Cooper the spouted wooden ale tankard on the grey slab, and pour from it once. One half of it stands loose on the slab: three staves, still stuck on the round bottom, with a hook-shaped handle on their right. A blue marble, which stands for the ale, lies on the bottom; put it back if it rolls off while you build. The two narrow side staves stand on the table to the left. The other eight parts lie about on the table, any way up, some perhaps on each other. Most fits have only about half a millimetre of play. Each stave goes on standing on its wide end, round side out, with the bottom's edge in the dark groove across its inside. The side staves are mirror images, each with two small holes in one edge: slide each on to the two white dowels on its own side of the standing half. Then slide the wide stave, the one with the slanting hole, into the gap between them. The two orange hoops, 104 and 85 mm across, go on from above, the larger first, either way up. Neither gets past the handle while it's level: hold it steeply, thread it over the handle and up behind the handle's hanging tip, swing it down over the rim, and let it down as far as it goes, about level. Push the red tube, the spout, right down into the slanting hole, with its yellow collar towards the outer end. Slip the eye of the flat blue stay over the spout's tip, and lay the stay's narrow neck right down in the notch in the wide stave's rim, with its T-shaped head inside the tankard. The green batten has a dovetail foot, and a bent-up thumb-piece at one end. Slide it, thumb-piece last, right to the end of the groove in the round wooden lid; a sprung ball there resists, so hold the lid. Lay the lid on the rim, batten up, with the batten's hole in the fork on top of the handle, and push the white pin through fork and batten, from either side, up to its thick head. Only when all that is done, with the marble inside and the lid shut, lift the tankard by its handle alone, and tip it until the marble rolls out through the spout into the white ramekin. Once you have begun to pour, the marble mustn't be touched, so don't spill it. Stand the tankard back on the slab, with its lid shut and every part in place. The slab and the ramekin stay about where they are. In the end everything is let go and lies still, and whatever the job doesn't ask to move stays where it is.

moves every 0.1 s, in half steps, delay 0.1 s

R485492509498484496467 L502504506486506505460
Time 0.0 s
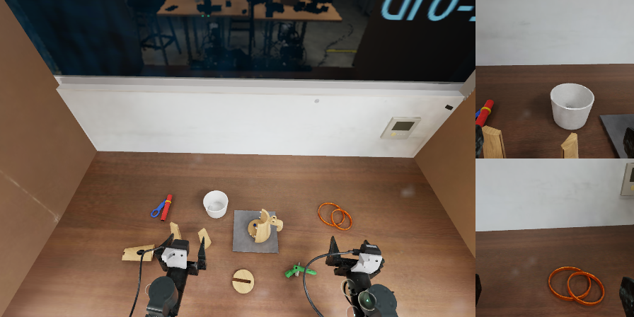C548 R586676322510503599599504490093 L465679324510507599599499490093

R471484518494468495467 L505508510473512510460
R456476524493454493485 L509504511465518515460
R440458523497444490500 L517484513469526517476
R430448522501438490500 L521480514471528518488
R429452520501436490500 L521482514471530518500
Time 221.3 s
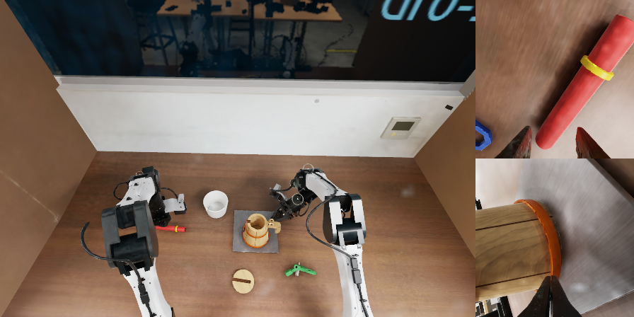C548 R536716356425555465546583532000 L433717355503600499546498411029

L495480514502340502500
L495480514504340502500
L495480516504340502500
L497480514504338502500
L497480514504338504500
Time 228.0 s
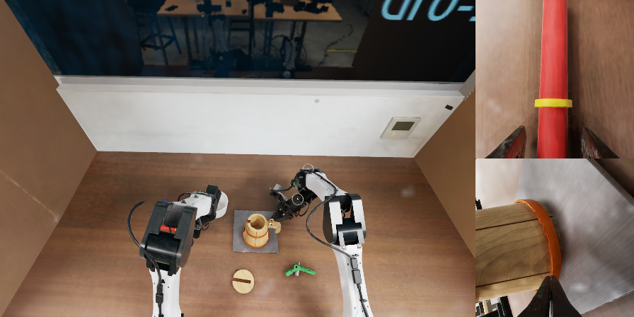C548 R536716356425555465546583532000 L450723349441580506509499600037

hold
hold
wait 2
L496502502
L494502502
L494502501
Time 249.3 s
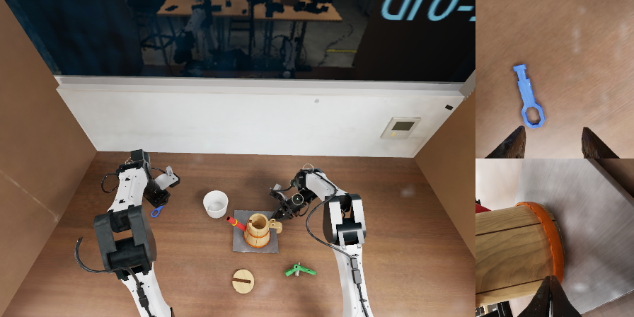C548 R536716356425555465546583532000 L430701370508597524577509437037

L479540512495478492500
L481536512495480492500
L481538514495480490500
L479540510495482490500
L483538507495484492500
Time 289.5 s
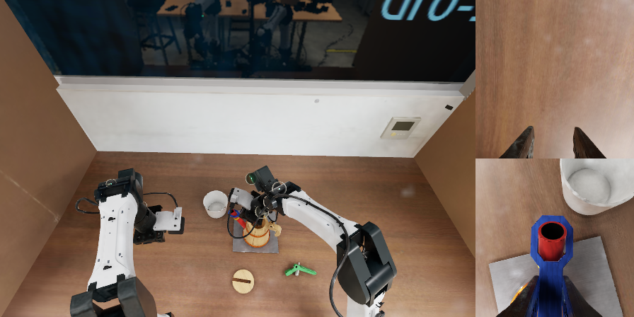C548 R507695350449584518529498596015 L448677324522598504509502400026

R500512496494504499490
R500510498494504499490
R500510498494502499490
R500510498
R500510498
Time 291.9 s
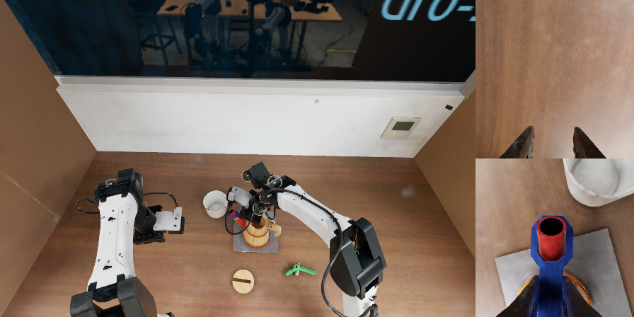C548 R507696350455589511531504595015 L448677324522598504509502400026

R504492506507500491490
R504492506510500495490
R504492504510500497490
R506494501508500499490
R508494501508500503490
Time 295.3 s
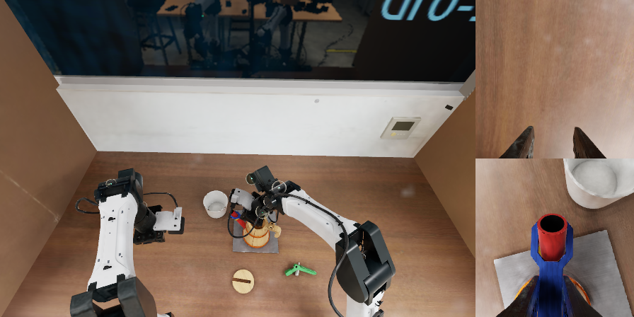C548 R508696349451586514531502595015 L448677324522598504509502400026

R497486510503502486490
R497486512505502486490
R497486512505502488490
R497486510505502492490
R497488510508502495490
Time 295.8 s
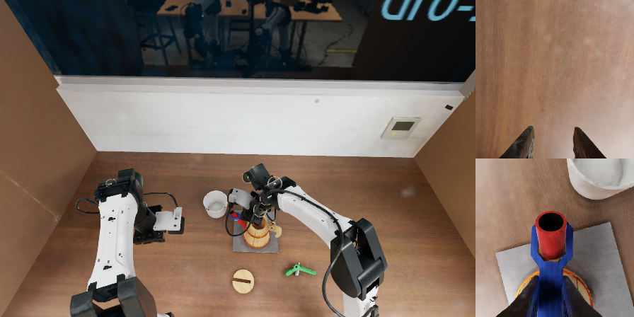C548 R508697349456589511531503595015 L448677324522598504509502400026

R497488510508502499490
R499490508508502503490
R501490508508502505490
R500492504507500507490
R502492498507500509490
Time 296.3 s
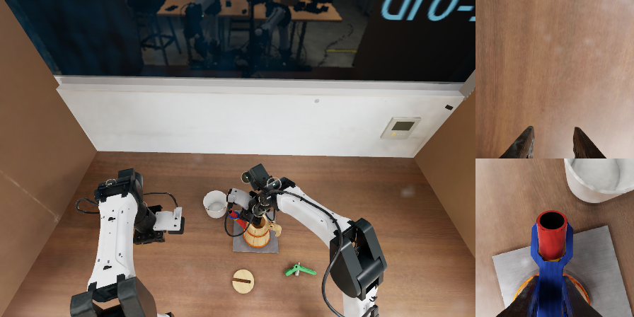C548 R507697350456589513531501595015 L448677324522598504509502400026

R502492498505500512490
R502494498505500514490
R500494500503500514490
R500496498501500514490
R500496500501500514490
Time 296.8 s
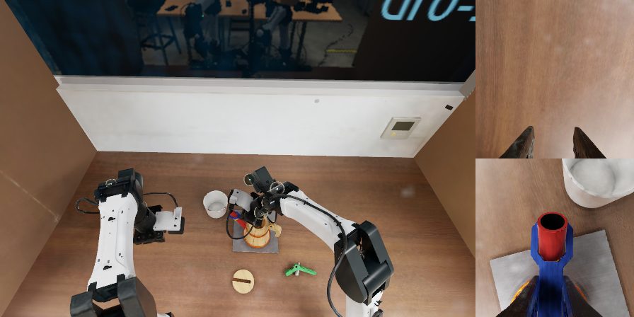C548 R507697350451586517531499595015 L448677324522598504509502400026

R500496498501500510490
R500496498498500504490
hold
R500496500
R498494502
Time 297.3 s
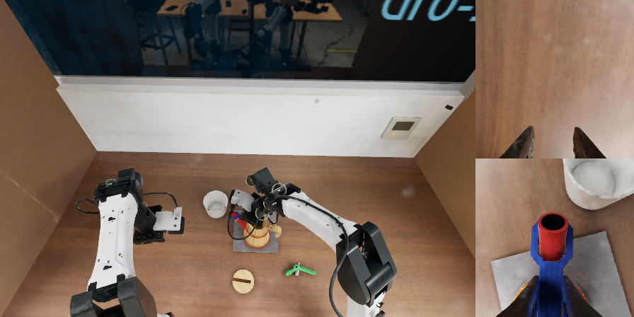C548 R507697349450585517531500595015 L448677324522598504509502400026

R498494502
R498496502
R498496502
R498496502
R500496502
R500496502
R498496502
hold
R498496500
R498496498
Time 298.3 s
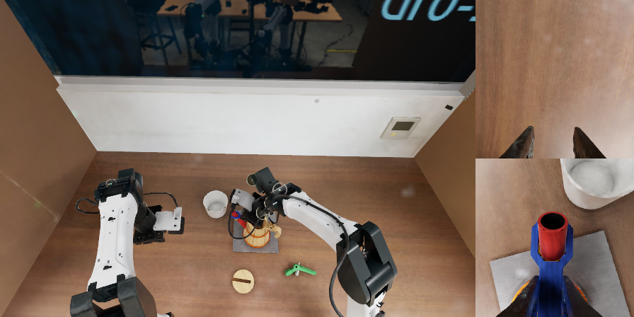C548 R508697350449585517531500595015 L448677324522598504509502400026

R498496498
R498496498500500502514
R498498498500500502514
R498496498500500502511
R498496496
R496496496
R496496496
R498496496
R498496496
R505482494
R513466491
R523452490
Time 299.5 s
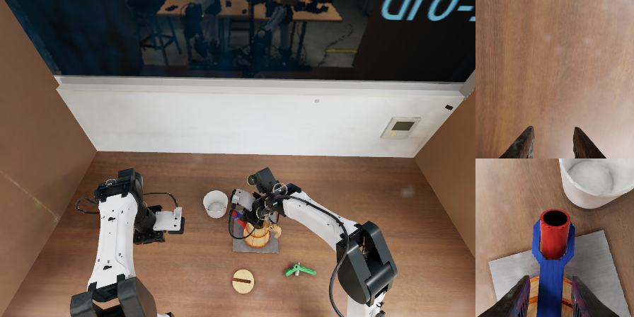C548 R508697349449585516532501595027 L448677324522598504510502400026

R526434494504498504500
R516436501508498505500
R502446506510496505500
R497456508510496505500
R497460508510496505500
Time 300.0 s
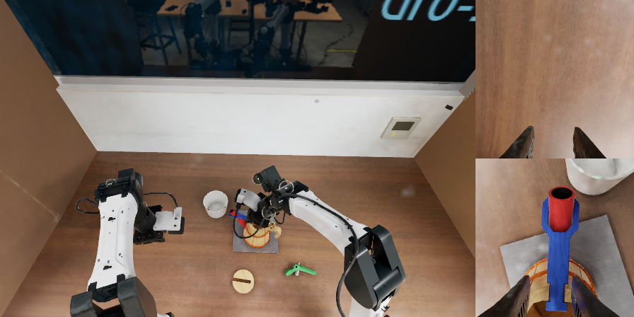C548 R512694347451586514533504594027 L448677324522598504510502400026

R495460510510496505500
R495460510510496505500
R497464510510496505500
R499474506508498503500
R500488502
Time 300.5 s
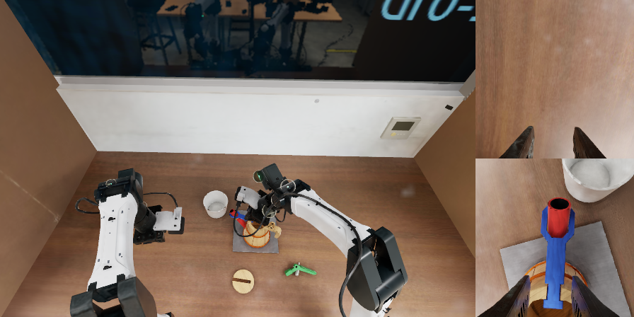C548 R512690348449584516532501595027 L448677324522598504510502400026

hold
hold
hold
R506490475507494489500
R512476449514486481500
R516476449516488481500
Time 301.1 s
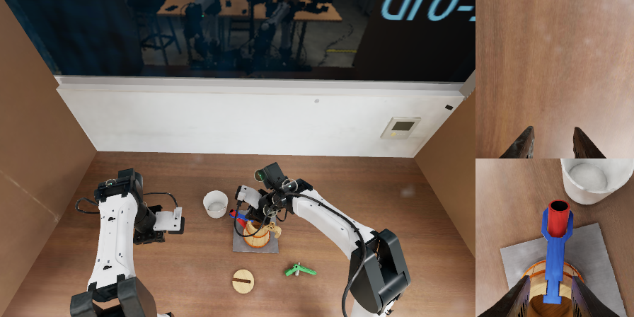C548 R512688347449584517530499595027 L448677324522598504510502400026

R521494436520484474500
R534524427517482466500
R543550418519480460500
R547556420523478458500
R540548448517486468500
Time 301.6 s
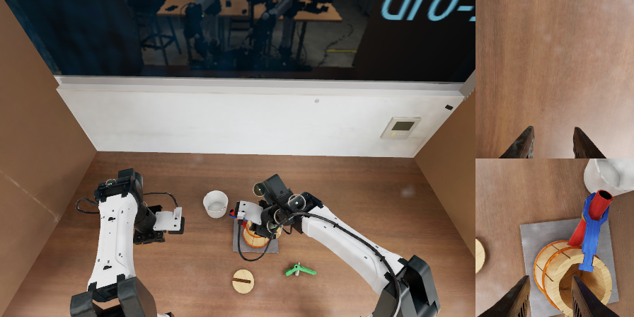C548 R516684333457587523516482597027 L448677324522598504510502400026

R543548456519486468500
R550556452523486466500
R544552454517488468500
R548550456519486468500
R554554455523484466500
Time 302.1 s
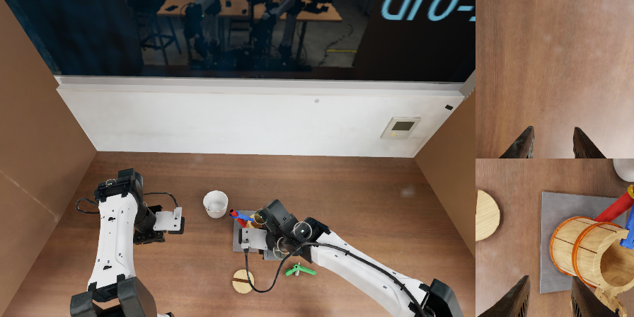C548 R522689322467589530501468595027 L448677324522598504510502400026

R549552460518486470500
R553550463521486468500
R561556461523484466500
R555552463517488468500
R560552469521488468500
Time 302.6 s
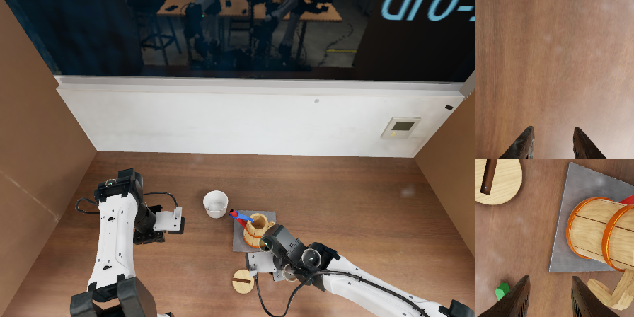C548 R529695314474589538487458590027 L448677324522598504510502400026

R564556469525486468500
R558552471520488470500
R558550477519488468500
R557548481522488470500
R560550477519488468500
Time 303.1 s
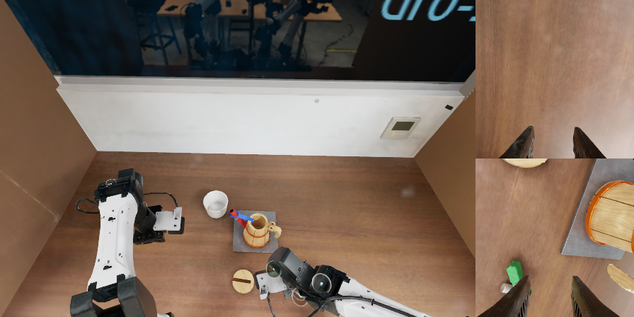C548 R538702307481586548471449581027 L448677324522598504510502400026

R547538486514494475500
R542534493514496479500
R540534493514496481500
R541536489512494479500
R539534491510496479500
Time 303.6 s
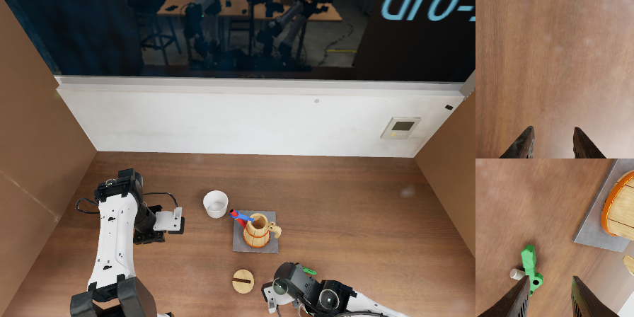C548 R543706304485583554461445574027 L448677324522598504510502400026

R535532491510496481500
R533532491508496481500
R533530491508498481500
R534530493508498481500
R532528495509498483500
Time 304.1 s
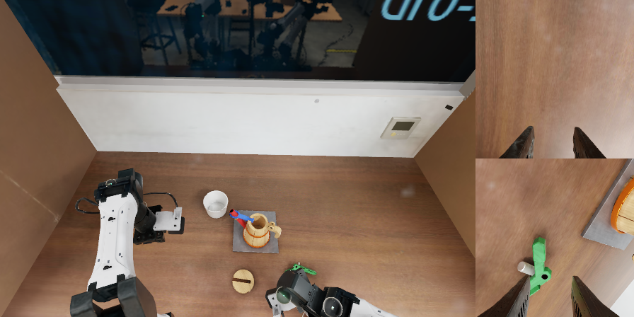C548 R547708303487581557456444570027 L448677324522598504510502400026

R528524496507500485500
R524522496505500488500
R522520496503502488500
R522522496503502488500
R520522496503502490500
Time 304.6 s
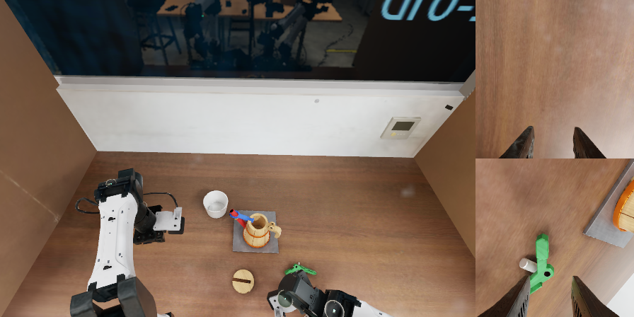C548 R548709303488580559454443568027 L448677324522598504510502400026

R520522496501502490500
R518518498501502490500
R510510499501502494500
R506506499
R502504500
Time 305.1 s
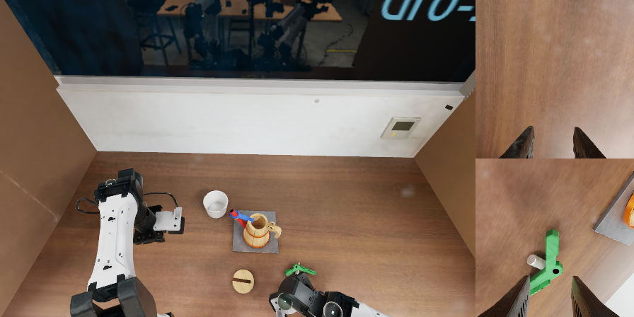C548 R550711302492580560452444567027 L448677324522598504510502400026

hold
hold
hold
hold
R499506508
R495512516502500500500
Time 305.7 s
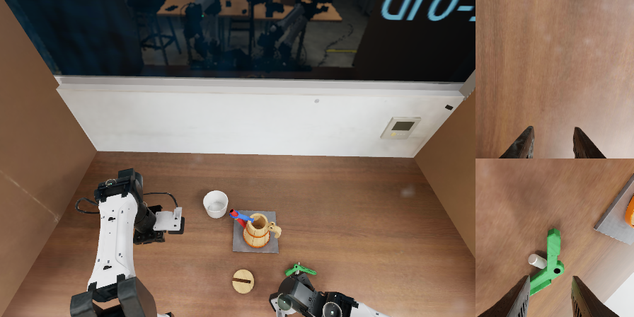C548 R550711303492579560452444567027 L448677324522598504510502400026

R498520520502500498500
R502524520501500494500
R505522516501500494500
R505518514499498494500
R507514513
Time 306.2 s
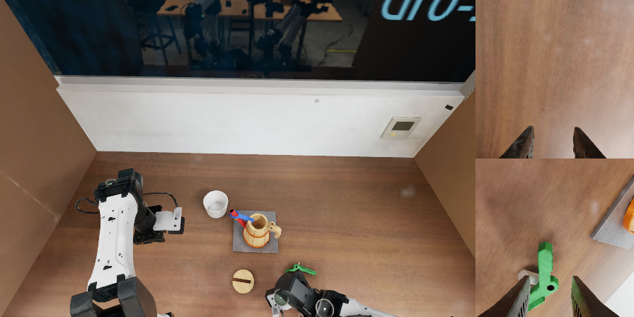C548 R548715306491578562453442566027 L448677324522598504510502400026

R505512514
R505514510
R503516508
R503518508
R501518508
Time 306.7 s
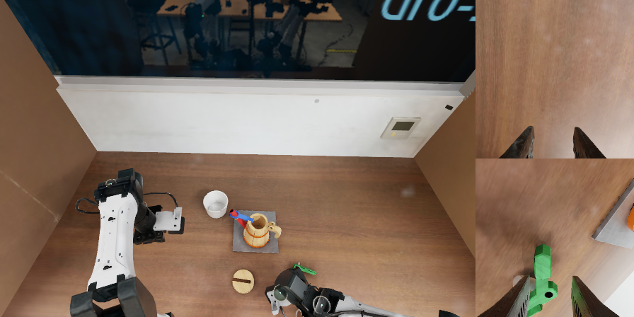C548 R548717309493577563453441566027 L448677324522598504510502400026

R501520508
R501520506
R500520504496496498500
R500520504496496498500
R501520506496496498500
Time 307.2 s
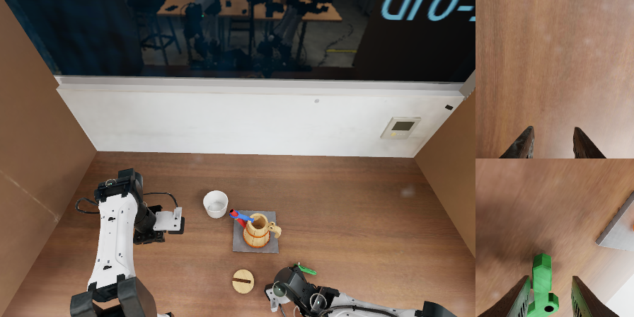C548 R548720311493577564453441566027 L448677324522598504510502400026

R501520506496496498500
R500516502496496498500
R500510498494496499500
R500506498494496499500
R498504498
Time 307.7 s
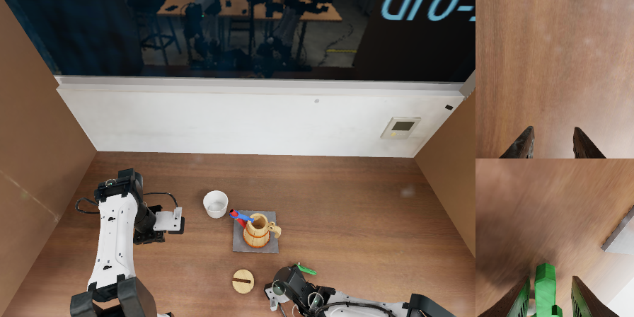C548 R548723312493577564453441566027 L448677324522598504510502400026

R498504498
R498504498
hold
hold
R498502498
hold
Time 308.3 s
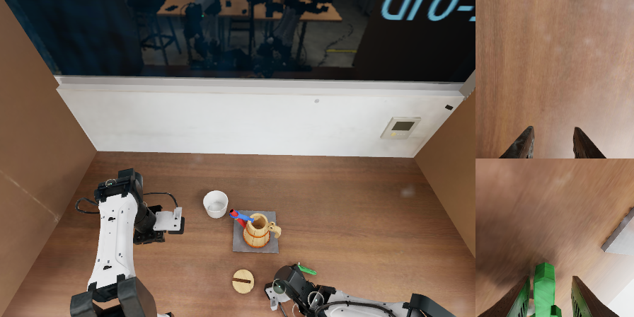C548 R549723312493577563452442566027 L448677324522598504510502400026

R496502498
hold
hold
R498502498500500500472
R498502498500500500472
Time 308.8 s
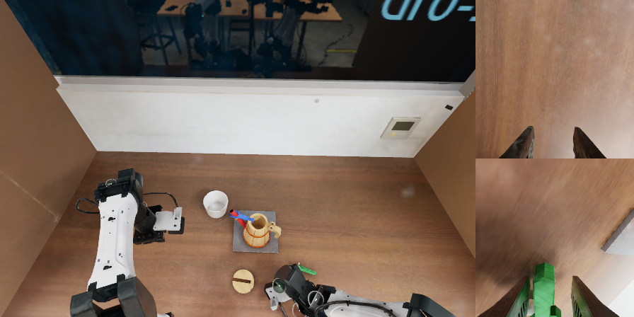C548 R549723312493578562451443566020 L448677324522598504510502400026

R498496502502500502489
R500496504502502502488
R500496502502502502488
R498496502
R500496502
R500496504
R500496502
R502470504501504506490
